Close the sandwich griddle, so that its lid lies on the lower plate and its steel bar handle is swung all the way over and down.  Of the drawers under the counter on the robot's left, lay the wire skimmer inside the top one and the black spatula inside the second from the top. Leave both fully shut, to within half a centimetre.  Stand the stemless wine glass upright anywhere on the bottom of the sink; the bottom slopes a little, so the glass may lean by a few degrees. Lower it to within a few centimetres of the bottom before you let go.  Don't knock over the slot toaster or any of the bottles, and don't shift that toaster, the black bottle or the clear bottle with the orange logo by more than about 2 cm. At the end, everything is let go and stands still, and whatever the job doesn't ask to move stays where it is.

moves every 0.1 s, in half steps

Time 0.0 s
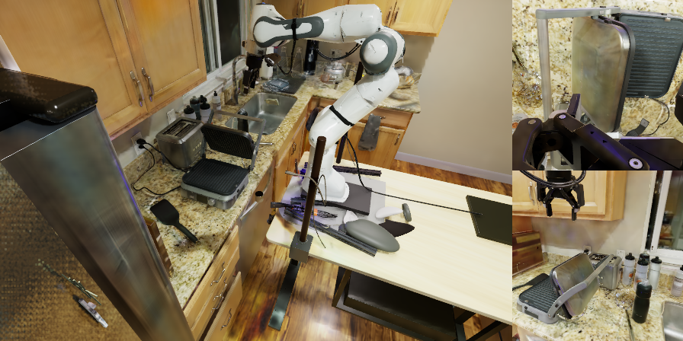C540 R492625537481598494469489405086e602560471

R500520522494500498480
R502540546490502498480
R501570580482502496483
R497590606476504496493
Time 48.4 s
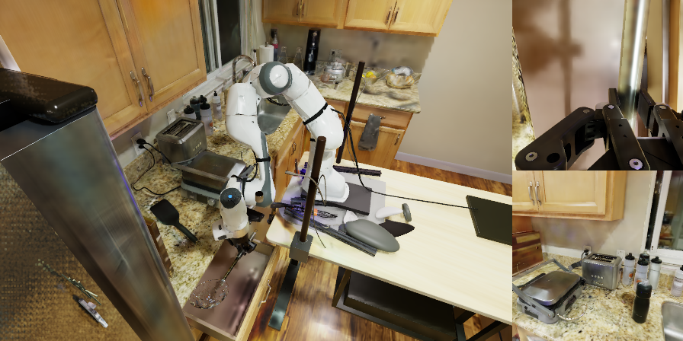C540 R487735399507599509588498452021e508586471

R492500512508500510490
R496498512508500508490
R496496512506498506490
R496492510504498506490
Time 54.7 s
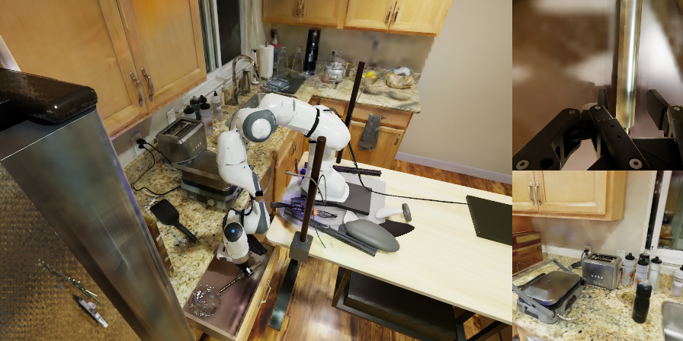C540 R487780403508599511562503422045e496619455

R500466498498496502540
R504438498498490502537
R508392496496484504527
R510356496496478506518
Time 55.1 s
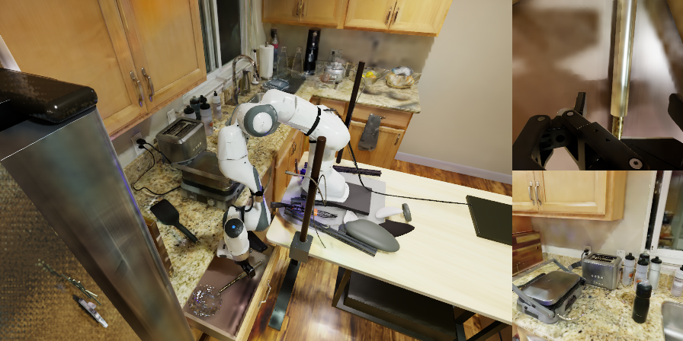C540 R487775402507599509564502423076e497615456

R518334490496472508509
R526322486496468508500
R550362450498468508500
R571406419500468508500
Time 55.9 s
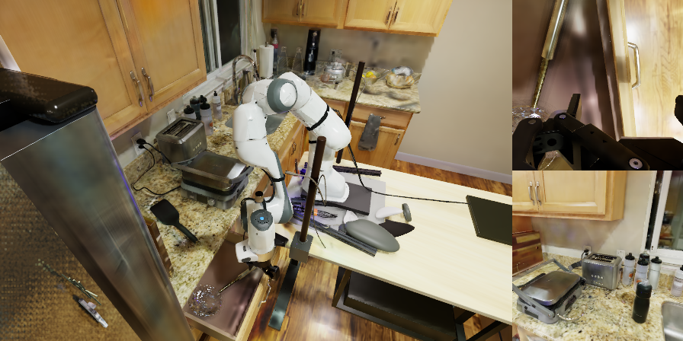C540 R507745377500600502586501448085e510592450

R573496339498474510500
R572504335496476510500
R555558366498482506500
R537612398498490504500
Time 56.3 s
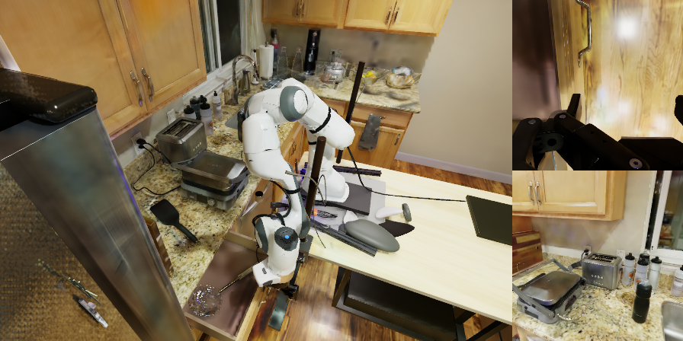C540 R519743356496600499592504460085e515596437

R513662436
R494696462e493664414
R488696474e497662426
R486680474
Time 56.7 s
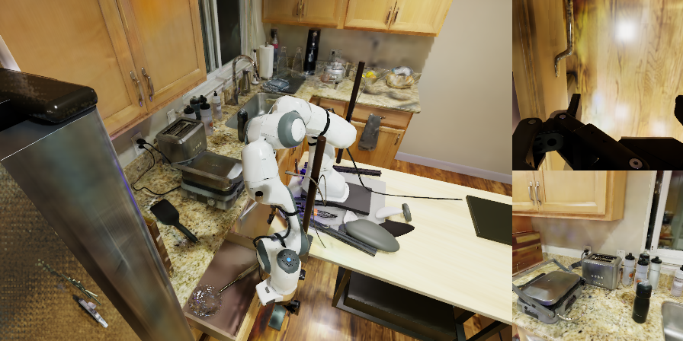C540 R521765354497600501592503461085e514612428

R476634476
R464596478496500506500
R452558484496500506500
R444534489496500508500
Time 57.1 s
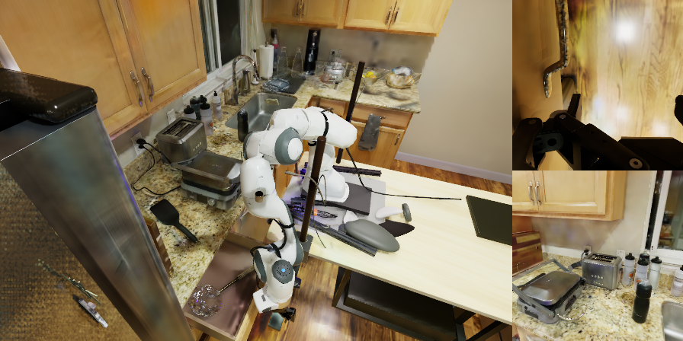C540 R519778354497600501592503460085e513623425

R436524497498498508500
R426520507500498510500
R402522519504496516500
R380524531508496520500
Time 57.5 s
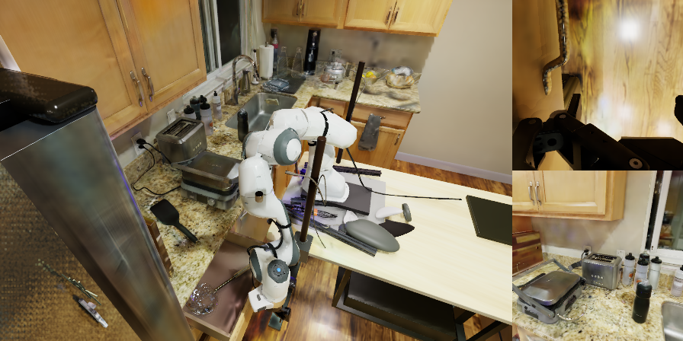C540 R512779356495600501591505460085e512624426

R348526545514496530500
R323528556520498538500
R305532566522498546500
R295536568524498550500
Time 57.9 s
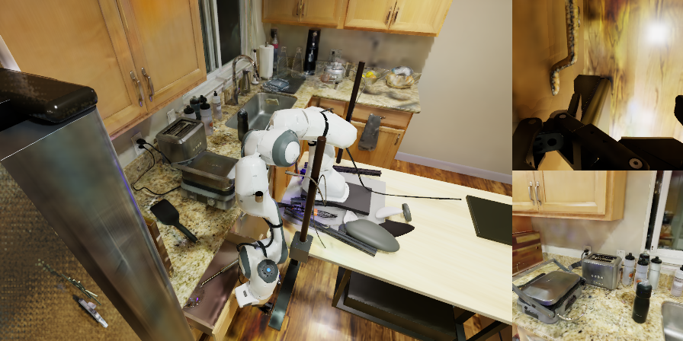C540 R493781364482598508590520462085e512625426

R301550564524500550500
R313564558522500548500
R338574547518500544500e520600472
R358580537514498538500e520612476
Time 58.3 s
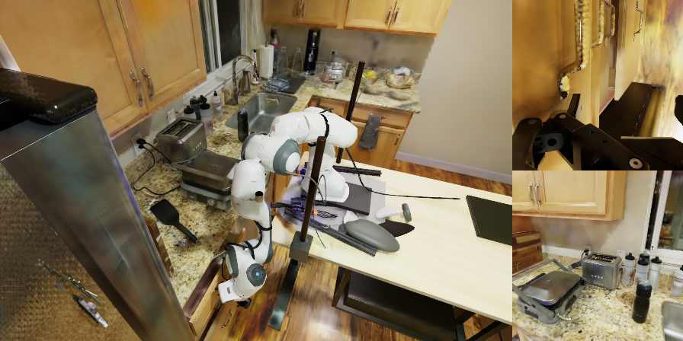C540 R468786375464592518584540464085e512631425

R382572527510498530500
R398562519506498524500
R418546511504498518500
R428534507502498514500
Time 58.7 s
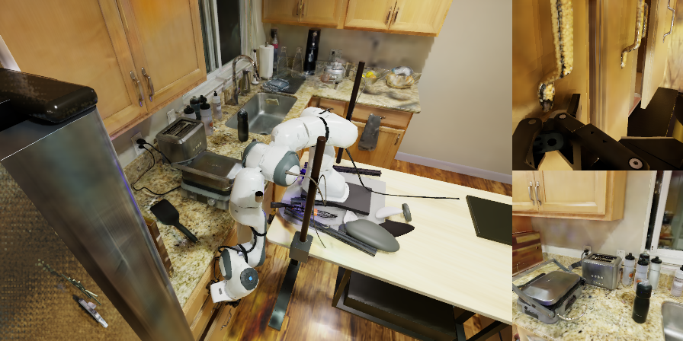C540 R457792379457588521581548465085e513639424

R438526505502496512500
R442524507502496508500
R444522509502496508500
R444522509502496506500
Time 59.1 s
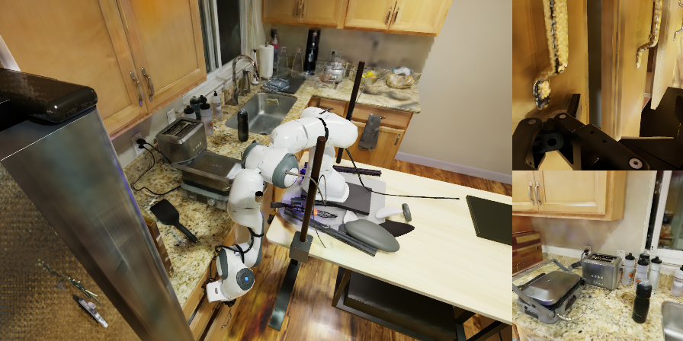C540 R452793380456587521580549465085e512642425

R452522508502496506500
R460522506502496506500
R470522502502496506500
R474520500502496506500
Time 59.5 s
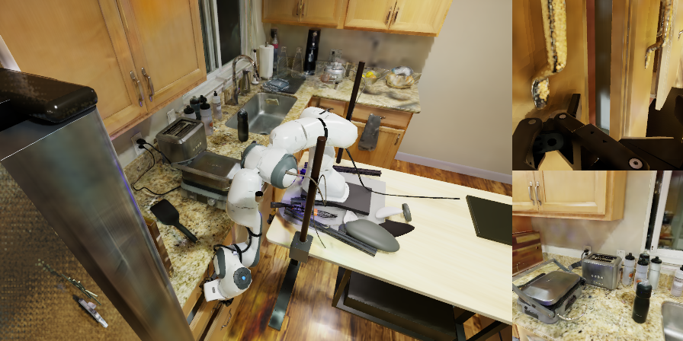C540 R450793381455587521580549465085e511643426

R474520502502496506500
R474520502502496504500
R474520502502496504500
R474516502502496506500
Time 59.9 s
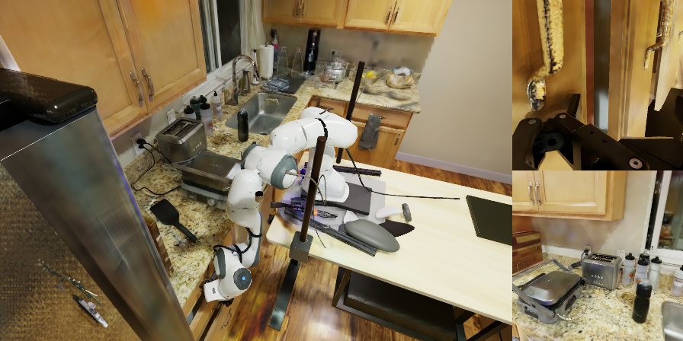C540 R450794381455587521580549466085e511644426

R474512502500496506500
R474510500500498506500
R474508500
R486514496500498504500
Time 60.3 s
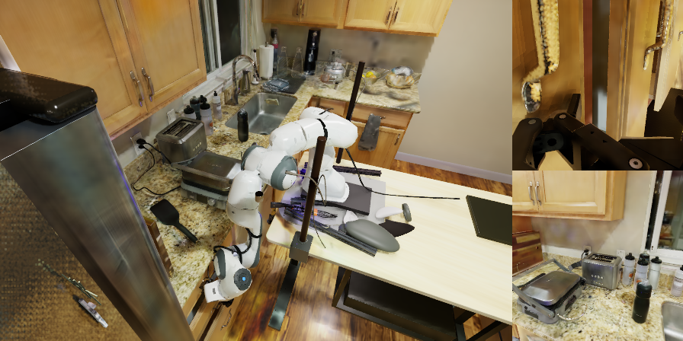C540 R449795381455587521580549466085e511645426

R500520490500498502500
R500534492
R500546492
R500556492
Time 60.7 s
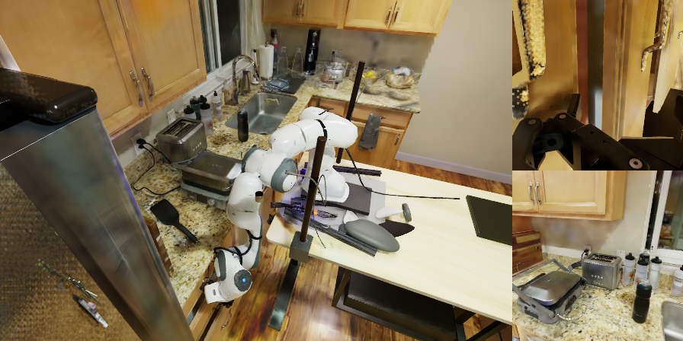C540 R450799381455587521580549466085e512648426

R500560490
R500556488
R500552488
R498536486
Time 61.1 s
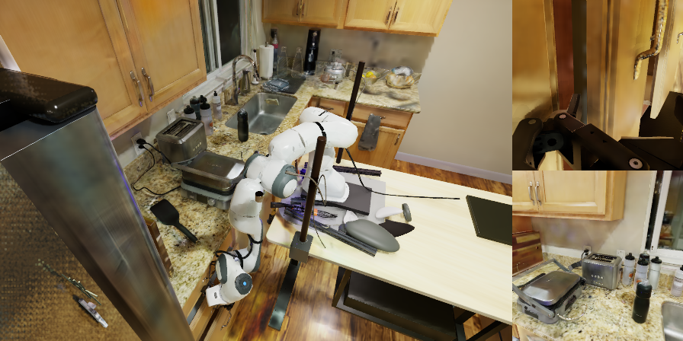C540 R450806382455587521580550467085e513656427

R500522486
R500512486
R502506486
R504506486
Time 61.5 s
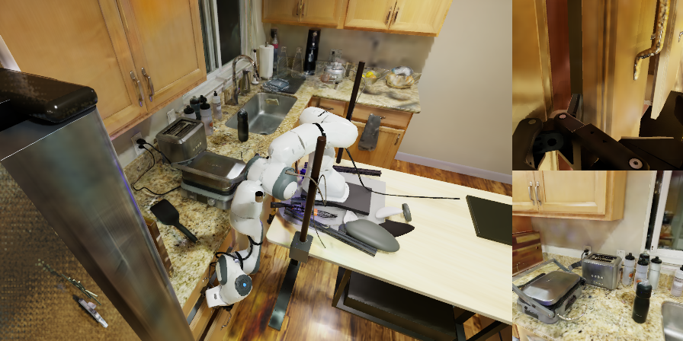C540 R449807381454587520580550467085e513658427

R506506488
R506506490
R508504492
R506504496
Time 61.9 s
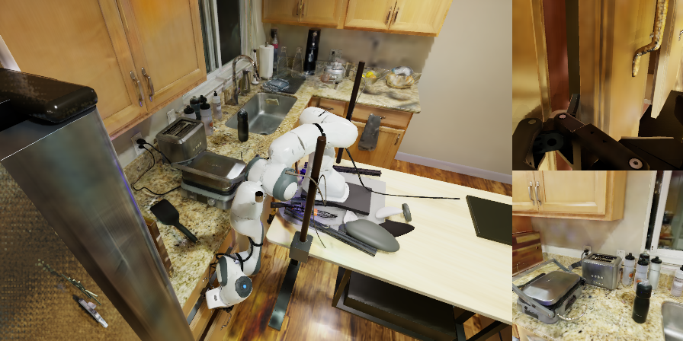C540 R449807380454586521580550467085e514659427

R534500484498502490500
R562496473496502482500
R606492455492502470500
R645488439488500460500
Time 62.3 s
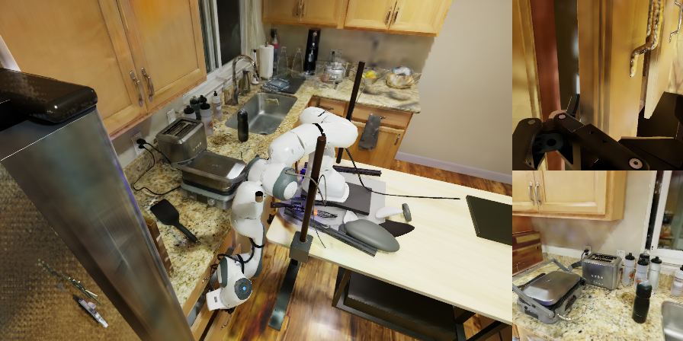C540 R453807378459589522581546465086e514658427

R679484426486500450500
R701480418484498446500
R707476416483498444500
R703474420482498446500
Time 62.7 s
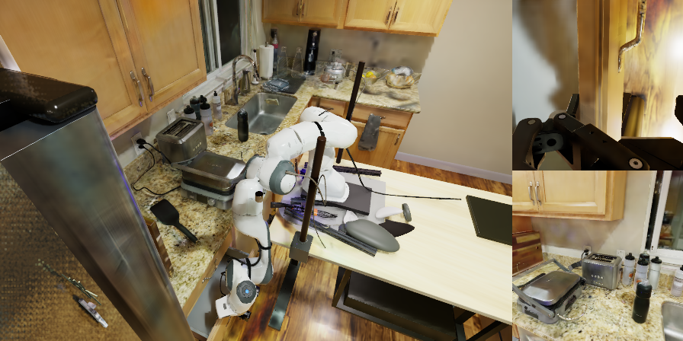C540 R476806368481597517589525462086e512654427

R683472432484498450500e492460496
R663472443486498456500e496466496
R630472457490498464500
R608472467492498472500
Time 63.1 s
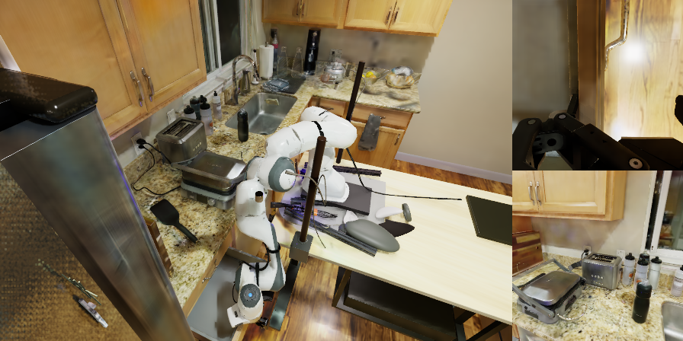C540 R496805359500599513592505461086e512653427

R572476481494498482500
R546478492496500488500
R526482500496500494500
R516482504
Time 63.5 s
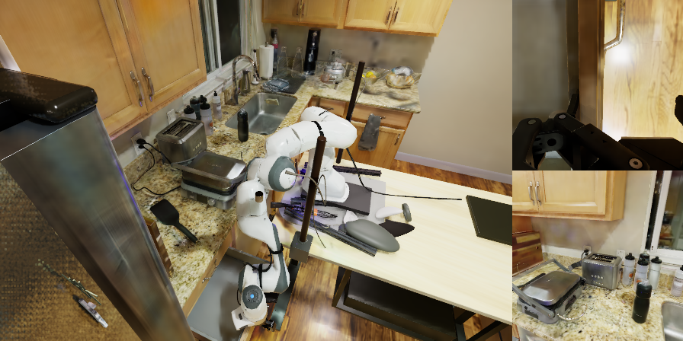C540 R503804356507599511592498461086e513653426

R514484506
R514484506
R514484506
R514486506
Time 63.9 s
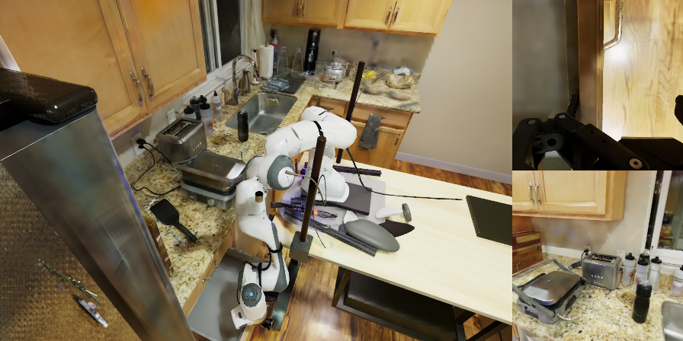C540 R503803356508599509592496460086e512652427

R512488506
R510492504
R508496502
R506500500
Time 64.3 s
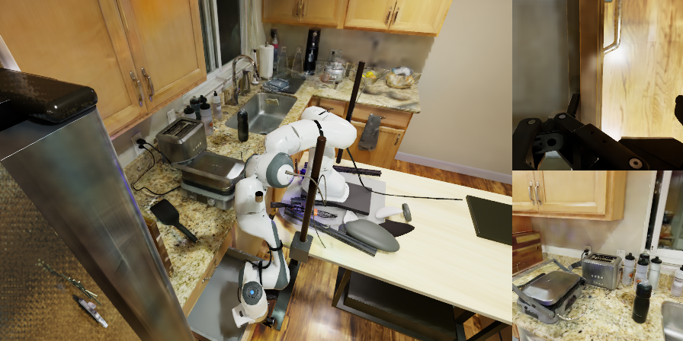C540 R505802357509599510592496461086e511650427

hold
hold
R498504498
R498504500
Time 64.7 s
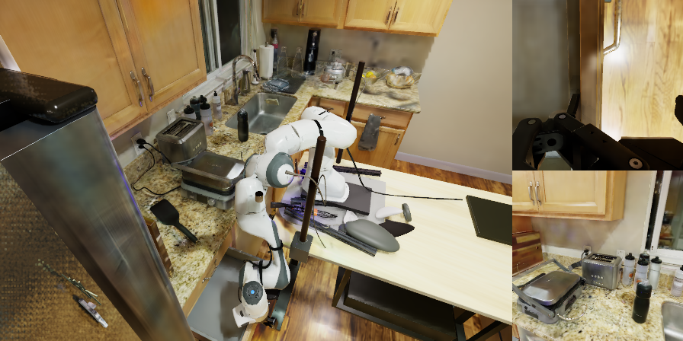C540 R505802357509599509592496462086e511650427

R494472500502500502470
R492440502502500502470
R482394508500502502473
R474356514500504500483
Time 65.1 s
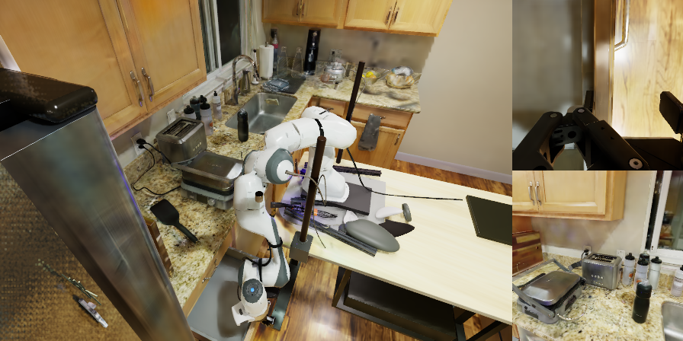C540 R504795356508599509592497460059e510643428

R450330530500512500493
R428320549500518500500
R409324571502524500500
R403330583504528500500e481342582
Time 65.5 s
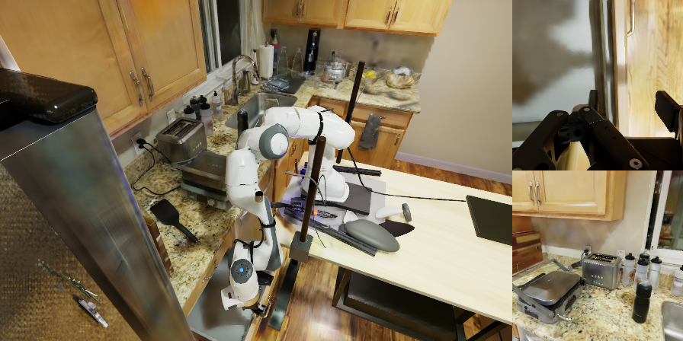C540 R494771359507600506588496452055e505624436

R403336587504532500500e493352584
R405340585504534500500
R405350589504542498500
R401358595504550496500
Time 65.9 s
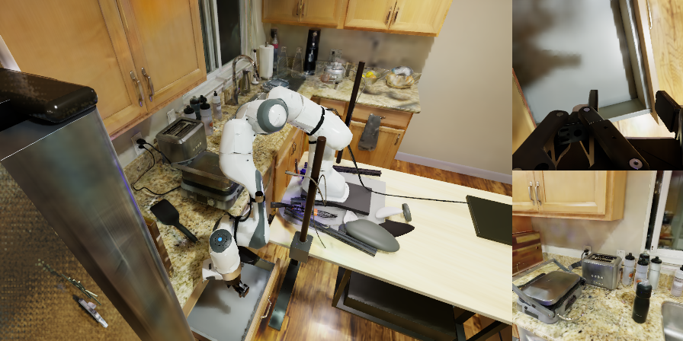C540 R479750369508600504577497436055e504605448

R395376605504560494500
R391392611502570492500
R395414611502576490500
R399430609502578490500
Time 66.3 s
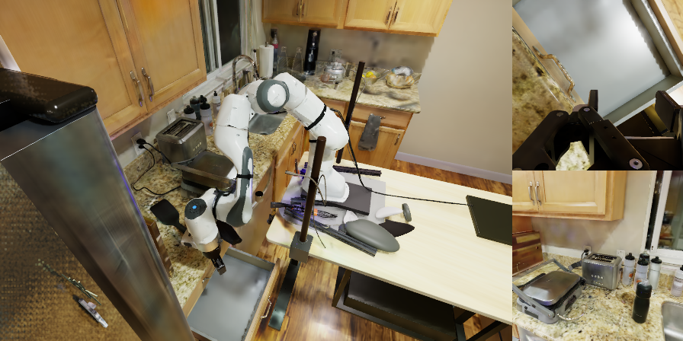C540 R462735385511599502549496413055e505595460

R407446603502578488500e506468554
R413456597502578488500e504478546
R411464597502580488500
R407468595504580488500
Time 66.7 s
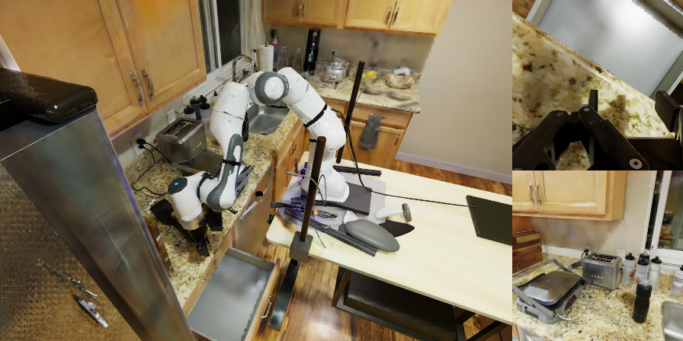C540 R452730398516599497516495401055e505591467

R403468595502580488500
R399468595502580486500
R399470593500578486500
R401470591500578488500
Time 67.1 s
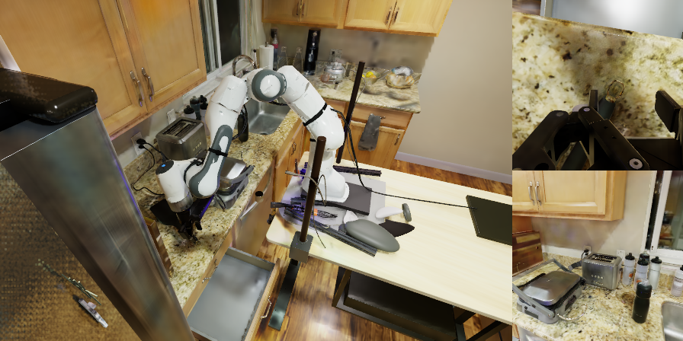C540 R438726415519598491469497405055e504590474

R409474581500572488500
R417476571500564488500
R429480557500554490500
R436484545498546490500
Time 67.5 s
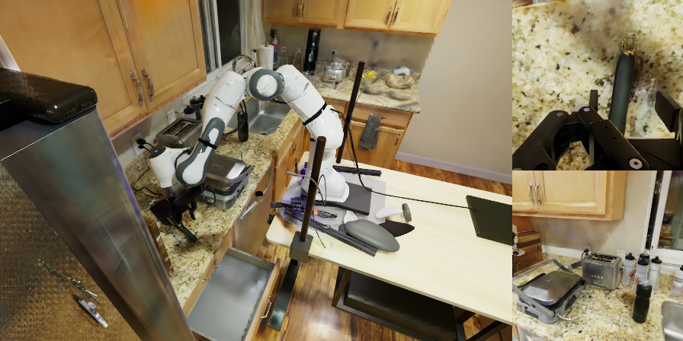C540 R428723426518597486441499420055e504591478

R454490528498530492500
R466496514496516494500e488518498
R476500502496506496500
R480502500496502496500
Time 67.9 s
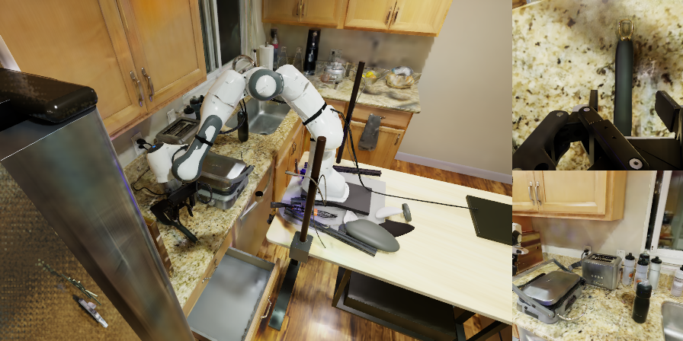C540 R425722429518597484433500426055e504591479

R480502498
R480502498
R480500500
R482500500
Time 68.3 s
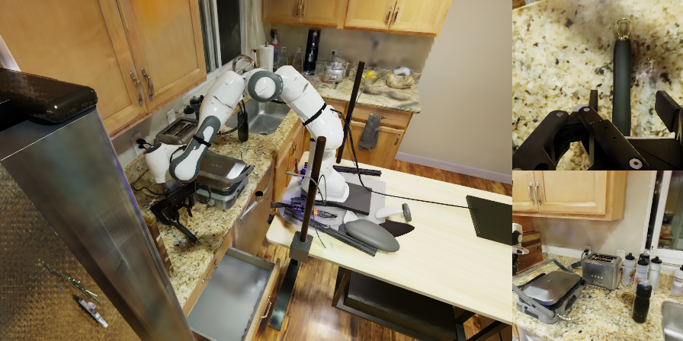C540 R425722428519597483432501426055e503592478

R486500500
R492500500
hold
hold
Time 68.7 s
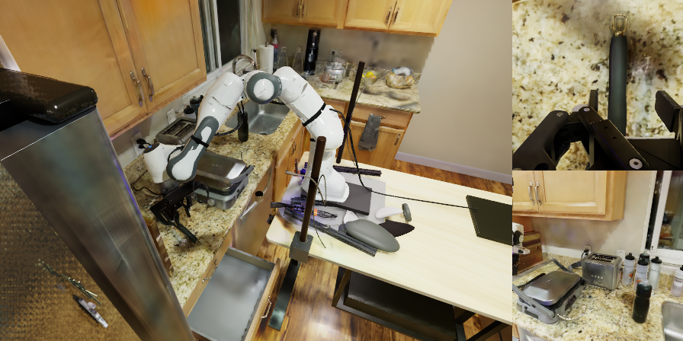C540 R423722428520596483433500426055e502594478

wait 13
R502506502e498502504
R502524506502498498500e488520516
R498550510e474546532
R492578514504496496500e462576552
R482596514e451606570
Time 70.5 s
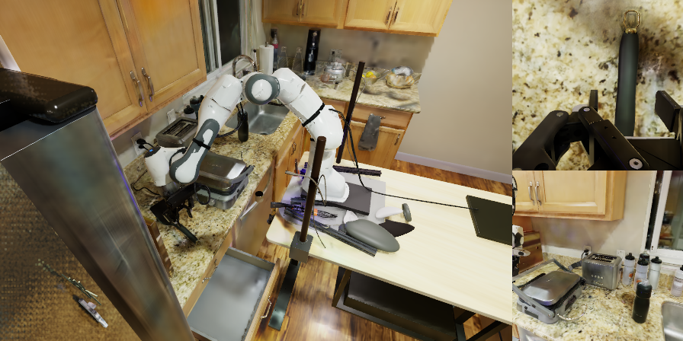C540 R424727431521597487436503423055e500597481

R464602512496504498500e449626582
R450592512492508502500e455632584
R442574511490512504500e467622578
R448550506490512504500e477598560
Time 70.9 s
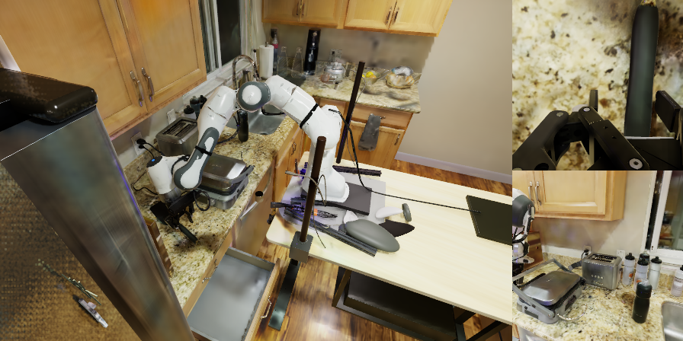C540 R421740434521597486436503423055e495610490

R458528498492510502500e486568538
R468510492494508502500
R474500486498506502500
R478496486
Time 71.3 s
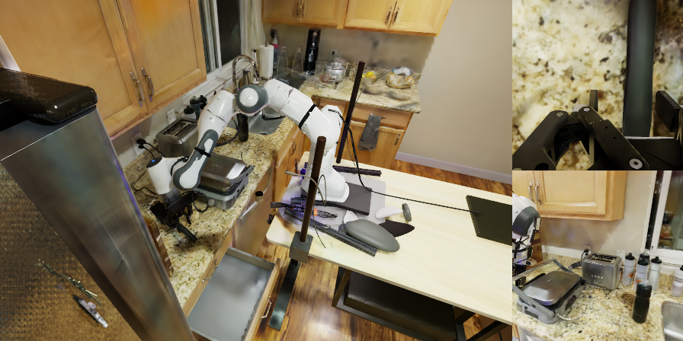C540 R419743435520596483434501425055e494616494

R482498490
R482500492
R486504494
R490504496
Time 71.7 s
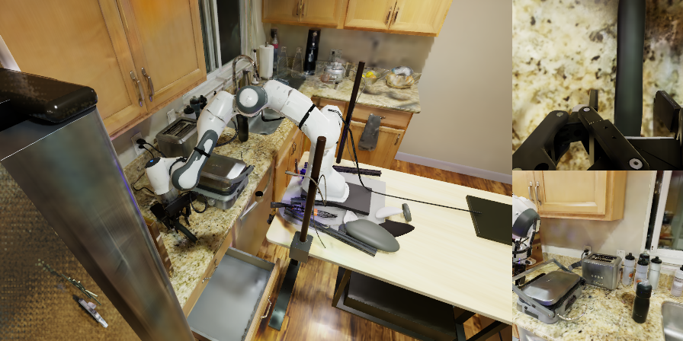C540 R417742434519597484433501426055e494617494

R496504500
hold
hold
hold
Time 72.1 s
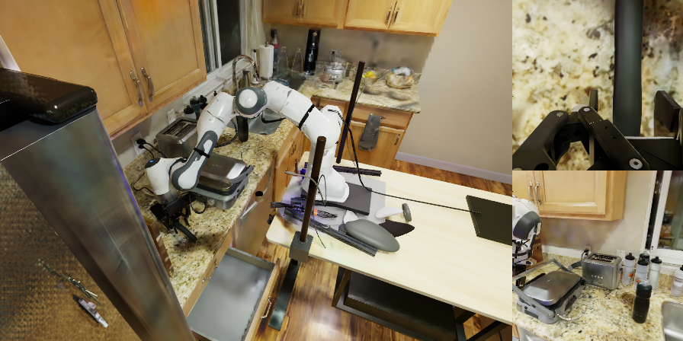C540 R416743434519597483432500426055e494618494

R502496498
hold
hold
hold
